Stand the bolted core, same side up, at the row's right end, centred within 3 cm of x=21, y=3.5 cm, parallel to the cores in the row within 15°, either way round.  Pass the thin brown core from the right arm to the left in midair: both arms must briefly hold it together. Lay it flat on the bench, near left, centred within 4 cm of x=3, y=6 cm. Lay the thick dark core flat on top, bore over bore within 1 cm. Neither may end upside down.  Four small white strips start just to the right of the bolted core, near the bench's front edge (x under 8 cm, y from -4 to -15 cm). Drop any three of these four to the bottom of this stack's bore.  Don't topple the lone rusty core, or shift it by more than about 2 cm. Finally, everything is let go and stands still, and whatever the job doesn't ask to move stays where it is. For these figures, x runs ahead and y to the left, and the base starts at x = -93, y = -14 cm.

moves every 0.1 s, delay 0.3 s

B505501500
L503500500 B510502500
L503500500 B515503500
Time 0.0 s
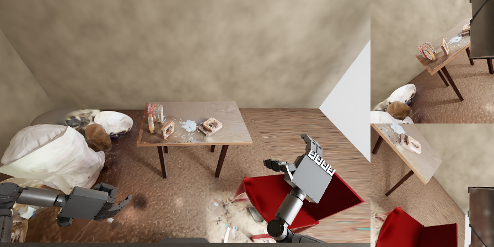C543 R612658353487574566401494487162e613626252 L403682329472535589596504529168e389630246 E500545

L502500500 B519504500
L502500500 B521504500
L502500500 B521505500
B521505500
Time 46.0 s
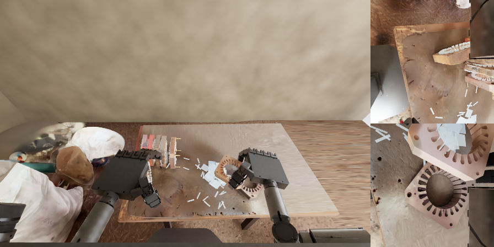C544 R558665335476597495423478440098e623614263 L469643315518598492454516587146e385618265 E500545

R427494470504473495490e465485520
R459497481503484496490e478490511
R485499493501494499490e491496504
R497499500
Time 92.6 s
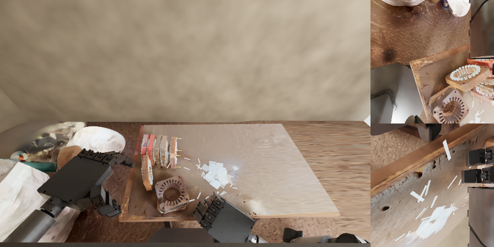C544 R529688303494583556522555420061e603620261 L444632305511599491462512591131e357607260 E500545

R501500502500500500487
R500501501500500500494
hold
hold
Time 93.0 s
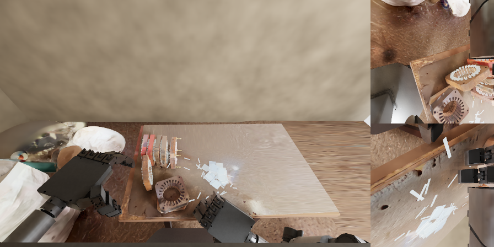C544 R529688303494583556521556420051e603620261 L444632305511599491462512591131e357607260 E500545

hold
R499498500
R497496500
R498497501
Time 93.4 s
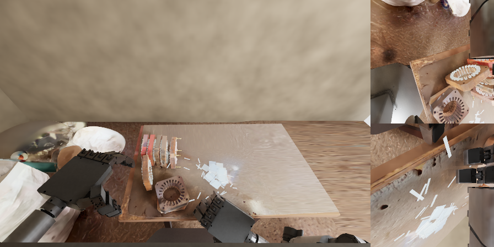C544 R529688303494583556521556420048e603620261 L444632305511599491462512591131e357607260 E500545

R499499502
hold
hold
hold
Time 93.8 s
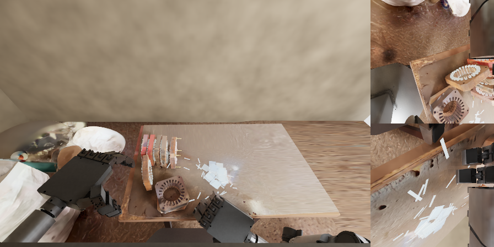C544 R528688303494583555522555419048e604619262 L444632305511599491462512591131e357607260 E500545

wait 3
R500498501501501500500
R499497501
R499498501
R500498501
hold
hold
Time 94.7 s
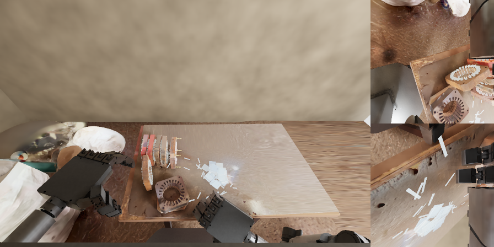C544 R528687304495583556521556420048e604619262 L444632305511599491462512591131e357607260 E500545

hold
hold
hold
hold
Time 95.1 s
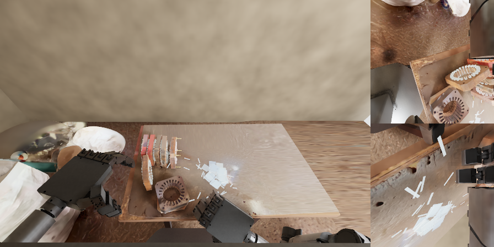C544 R528687304495583556521556420048e604619263 L444632305511599491462512591131e357607260 E500545

R500499500
R499497500499499500500
R499497499499499500490
R500497499500500500490
R500498499500500500489
R500498500500500500492
R500498501500500500491
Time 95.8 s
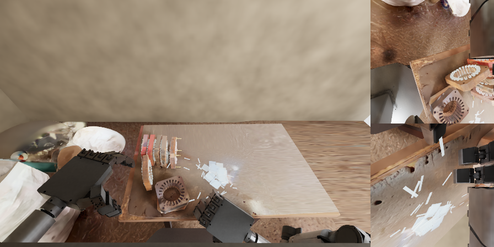C544 R528686304494583555522555419040e605618265 L444632305511599491462512591131e357607260 E500545

R500498502500500500493
R500497503
R500496504
R500497504
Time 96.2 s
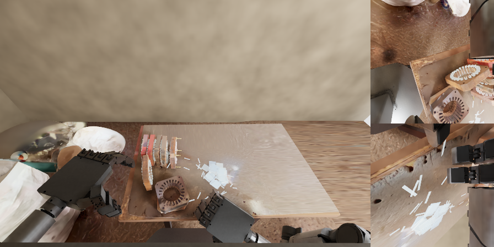C544 R528685304494583555521555419027e606617266 L444632305511599491462512591131e357607260 E500545

R501499503
R500500502
R500500503
R500499502
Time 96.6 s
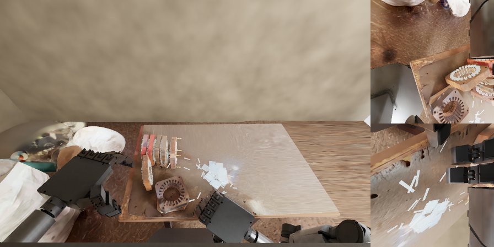C544 R528684305494583556522555420026e606616267 L444632305511599491462512591131e357607260 E500545

hold
hold
hold
hold
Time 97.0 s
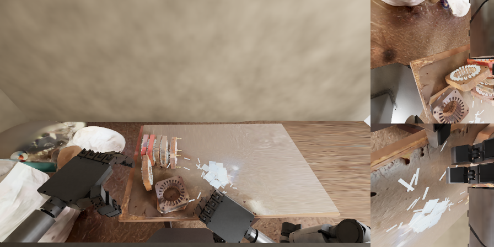C544 R528683306494583555522555420026e607616268 L444632305511599491462512591131e357607260 E500545

R500501501500500500493
R500502502500500500493
R500502501
R500502500500500500493
R500501500500500500493
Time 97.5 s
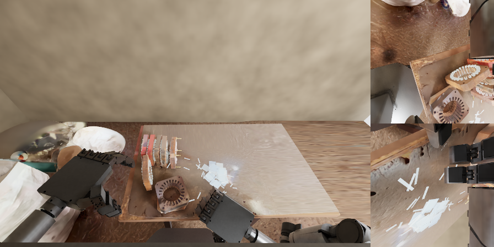C544 R528683306494583556522555420020e607616268 L444632305511599491462512591131e357607260 E500545

hold
hold
hold
hold
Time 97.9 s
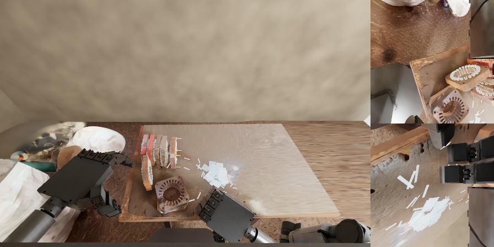C544 R528684307495583556522556420012e606616267 L444632305511599491462512591131e357607260 E500545

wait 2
R500497501
R500493501
R500485502495504499500
R500478504491509498500
R500472505488511498500
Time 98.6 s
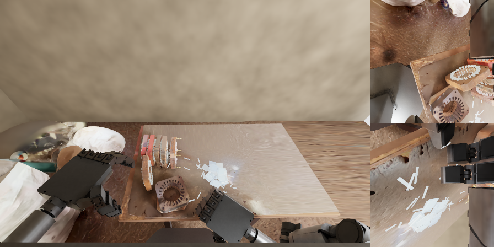C544 R528683306494583556522555420012e607615269 L444632305511599491462512591131e357607260 E500545

R500470506486512497500
R500470507486512497500
R499472505487511498500
R499485503492506499500
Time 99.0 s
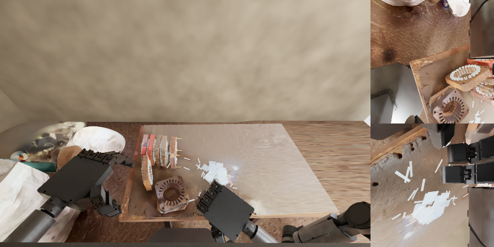C544 R528674308504590544512543411012e615609276 L444632305511599491462512591131e357607260 E500545

R499496500
hold
hold
hold
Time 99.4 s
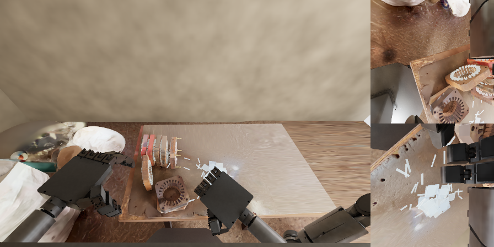C544 R528665310511595529502529404012e620604279 L444632305511599491462512591131e357607260 E500545

hold
R497501501e498501500
R486503503500498501500e492502501
R473505506499495503500e485502502
R463506509498494503500e479503502
R457506512497494503500e474503501
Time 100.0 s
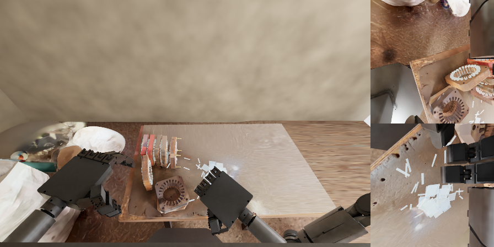C544 R527665311511595529503529404012e618604279 L444632305511599491462512591131e357607260 E500545

R453504514496495504500e469503500
R454503517495497504500e468502499
R456502518493498503500e467501498
R461500518492500503500e469500497
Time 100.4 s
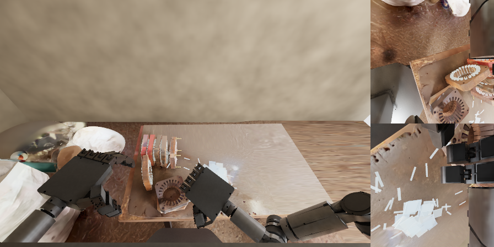C544 R511668315504597526509525404013e610605280 L444632305511599491462512591131e357607260 E500545

R466498517492502503500e471500495
R473498514492502503500e476499495
R481498510493502502500e482499496
R489499507496501501500e489499498
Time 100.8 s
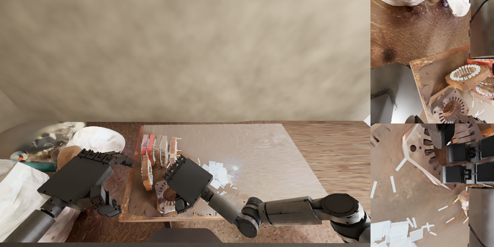C544 R494669323499599515510515402013e597605279 L444632305511599491462512591131e357607260 E500545

R495499502e495500499
hold
hold
hold
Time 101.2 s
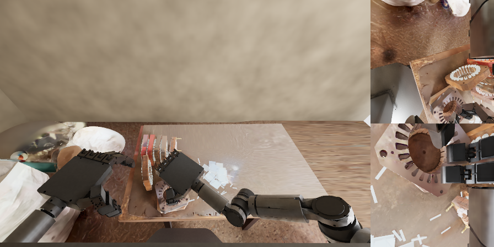C544 R487669327496600506507507400013e590605278 L444632305511599491462512591131e357607260 E500545

hold
R500501499500501500521
R500501500501501500521
R500501499500500500507
hold
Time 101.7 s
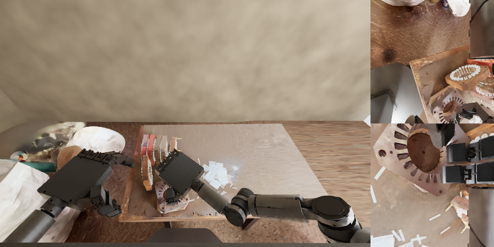C544 R487669327496600506507507400020e590605278 L444632305511599491462512591131e357607260 E500545

R503498500500500500507
R505497500501500500507
R511493500500501500512
R516490500500501500509
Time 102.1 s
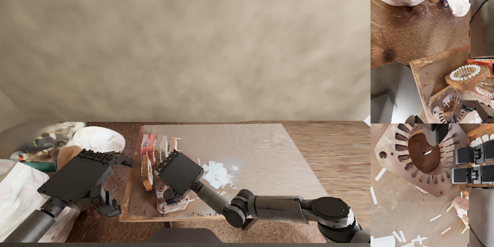C544 R487669326496600506507507400037e591605278 L444632305511599491462512591131e357607260 E500545

R518488501
R519488500
R512493500
R504499500
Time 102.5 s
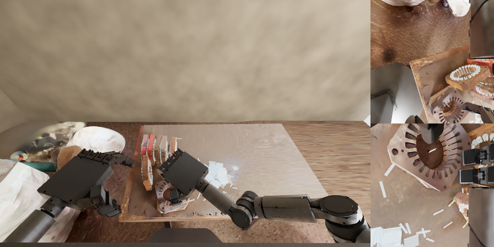C544 R492666326497600507507507400052e597605279 L444632305511599491462512591131e357607260 E500545

hold
hold
hold
R499499500e499500500
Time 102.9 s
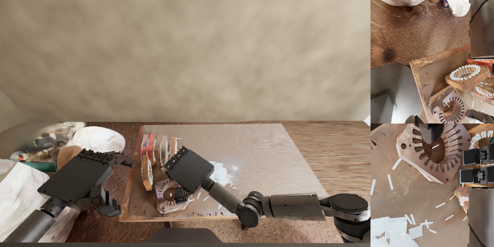C544 R496663326496600507506507400052e602605279 L444632305511599491462512591131e357607260 E500545

R499495501500504502500e498502498
R501492502501509503500e496505496
R505493501500513503500e493506493
R512499500498516501500e492508492
R522507498497519496500e491509490
R532517493495520492500e490509489
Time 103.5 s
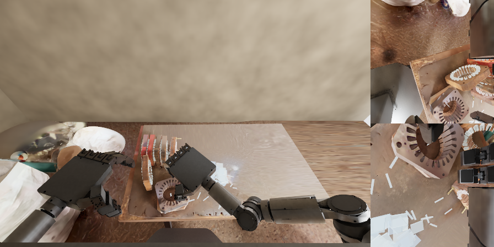C544 R497660328494599509496509400052e601606278 L444632305511599491462512591131e357607260 E500545

R540525485492520488500e490508489
R546530478491519484500e490508489
R546530471490516482500e491507489
R543526470490512483500e493506491
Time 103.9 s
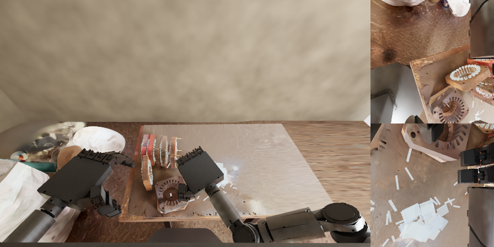C544 R509664327505600504468506405052e597609275 L444632305511599491462512591131e357607260 E500545

R534519473492508486500e495504493
R521511482495505491500e497503496
R507504493498502497500e498501498
hold
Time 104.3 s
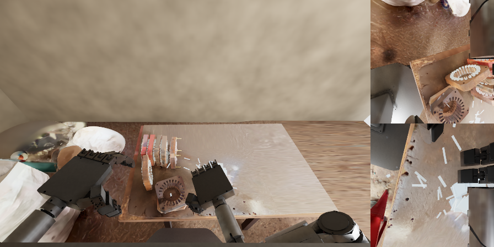C544 R528675315529595487449504414052e594612271 L444632305511599491462512591131e357607260 E500545

hold
hold
hold
R499501498
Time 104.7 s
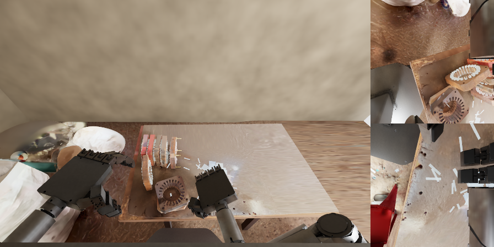C544 R531677312533593483447504415052e593612270 L444632305511599491462512591131e357607260 E500545

R498502497
R498503497
R498503498
R498502498499501500500
R499502498
R499502498
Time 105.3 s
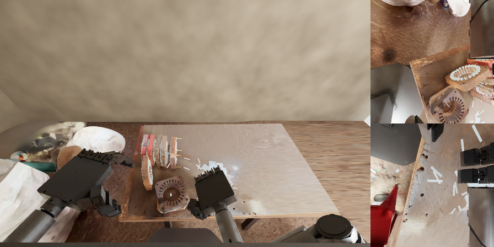C544 R530678311533593483447504415052e592613269 L444632305511599491462512591131e357607260 E500545

hold
R499501500
R499502500
R500502501
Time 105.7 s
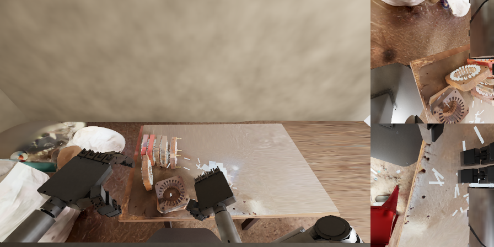C544 R530678311533593482446503416052e591613269 L444632305511599491462512591131e357607260 E500545

R500503501
R499503501
R499503501
R500502501
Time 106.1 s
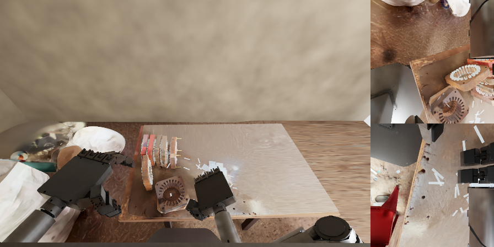C544 R530679311533593482446503416052e591613269 L444632305511599491462512591131e357607260 E500545

R500502501
R500502501
hold
hold
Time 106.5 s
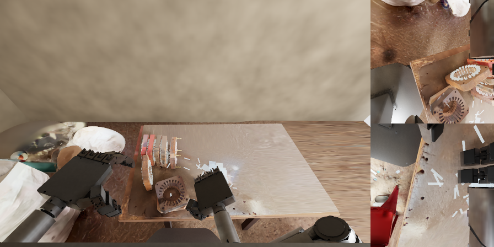C544 R530680311533593482446503416052e591613269 L444632305511599491462512591131e357607260 E500545

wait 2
R499502501
R499503502
R500502503
R500502503501501500500
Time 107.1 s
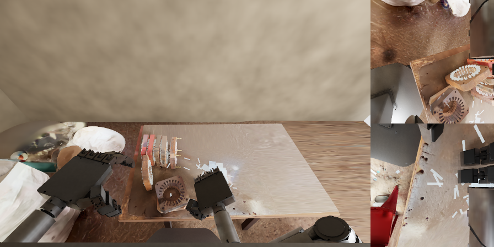C544 R530680312533593482446503416052e591613269 L444632305511599491462512591131e357607260 E500545

R499502502
R499502502
R500502502
R500502502
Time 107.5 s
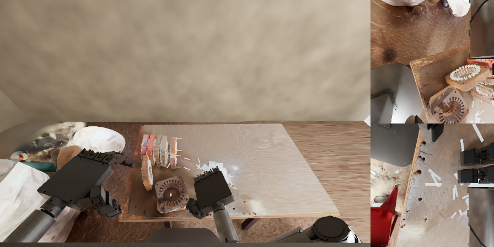C544 R530681313533593483445504416052e590613268 L444632305511599491462512591131e357607260 E500545

R500502502
R500501502
R500502501
R499502501
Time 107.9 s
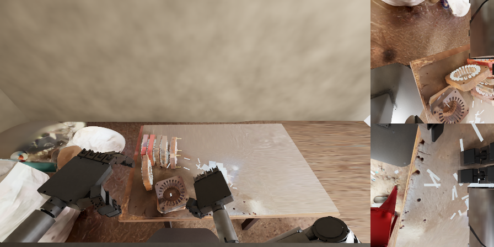C544 R530682313533593483445504416052e590613268 L444632305511599491462512591131e357607260 E500545

R499502501
R500502501
R500503501
R500502501
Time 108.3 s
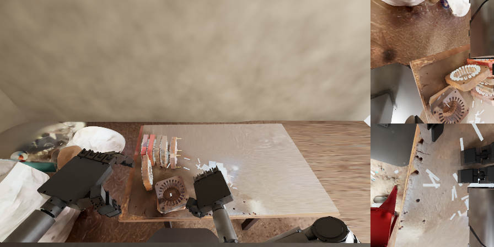C544 R529682314533593483445504416051e590613268 L444632305511599491462512591131e357607260 E500545

hold
hold
hold
hold
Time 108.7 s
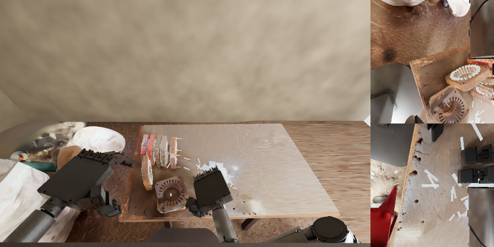C544 R529683315533593483445504416051e590613269 L444632305511599491462512591131e357607260 E500545

R502501497500493500500
R505500495500486500500
R508501496500484499500
R508501496500483499500
R508501496500483500500
R509501497500484500500
R509501498500484499500
